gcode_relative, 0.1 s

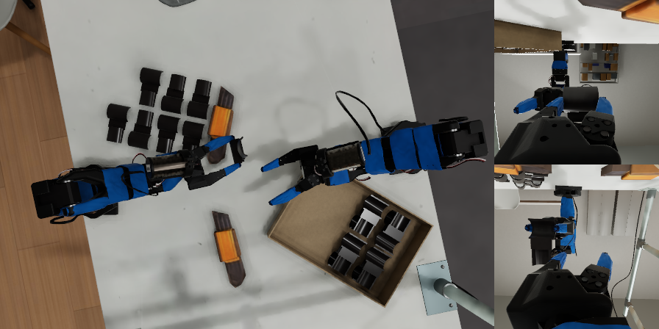R -20 -29 141, -4 100 -8, -100 -4 -1, 49. L 31 30 111, 8 -99 -15, 100 8 0, 41. Camera 1 4 710, 2 0 -100, -14 -99 -1

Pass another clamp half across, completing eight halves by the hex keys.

T1 G91 G1 X-20.9 Y-7.2 Z-6.0 A-8.2 B-0.9 C4.6 S48.9
T2 G91 G1 X25.5 Y13.3 Z-7.0 A7.6 B1.2 C6.0 S17.6
